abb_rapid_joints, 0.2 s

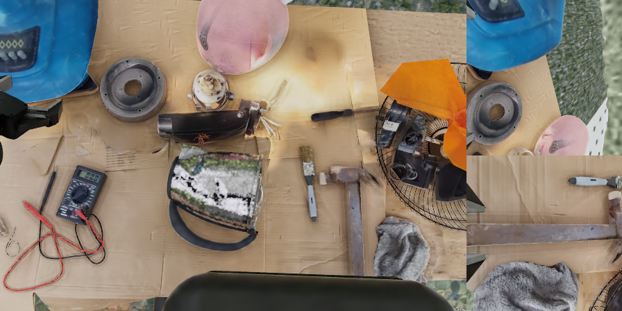R joints 39 -54 45 -116 -51 -1 -47, 99 -232 42, 49 -1 -87, 1 -100 2, 46. L joints 10 28 19 -98 5 33 -44, 460 428 197, 74 -31 -60, -38 -92 0, 107. Camera 160 37 971, 23 1 -97, 5 -100 0
T_ROB_R: MoveAbsJ [39.1,-53.7,44.6,-116.1,-50.6,-0.7,-46.8], vmax, fine, tool0;
T_ROB_R: g_MoveTo 45.8;
T_ROB_L: MoveAbsJ [9.7,27.6,19.2,-98.2,4.6,33.4,-43.8], vmax, fine, tool0;
T_ROB_L: g_MoveTo 106.6;

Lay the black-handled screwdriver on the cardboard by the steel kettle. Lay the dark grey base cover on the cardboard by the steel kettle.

T_ROB_R: MoveAbsJ [39.0,-53.6,44.7,-116.1,-50.7,-0.4,-46.9], vmax, fine, tool0;
T_ROB_R: g_MoveTo 46.0;
